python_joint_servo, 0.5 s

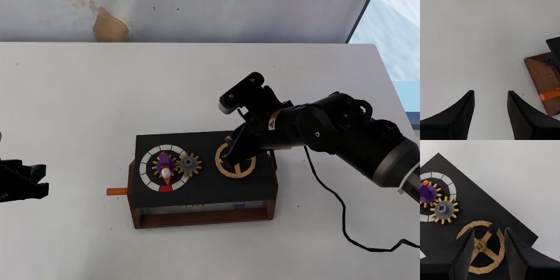R joints 36 84 -64 10 40 -17, 308 -66 202, 42 39 -82, 69 -72 1, 35. L joints 30 53 -35 -38 51 59, 241 311 197, 64 -15 -75, -22 -98 0, 39. Camera 2 4 683, 52 -3 -85, -2 -100 2
right.servo_j([0.626, 1.472, -1.120, 0.183, 0.705, -0.288])
right.gripper.move(0.035)
left.servo_j([0.518, 0.925, -0.617, -0.659, 0.882, 1.036])
left.gripper.move(0.039)

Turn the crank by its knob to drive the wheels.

right.servo_j([0.616, 1.490, -1.115, 0.197, 0.674, -0.304])
right.gripper.move(0.036)
left.gripper.move(0.040)
